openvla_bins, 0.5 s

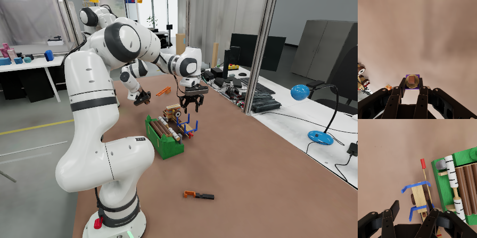R 72 -46 1045, 0 86 50, -96 14 -23, 64. L -260 -143 1445, 24 38 89, -88 47 4, 31. Camera 716, 0 -85 -53

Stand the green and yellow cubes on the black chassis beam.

128 128 128 127 127 129 186 131 141 112 100 97 71 0
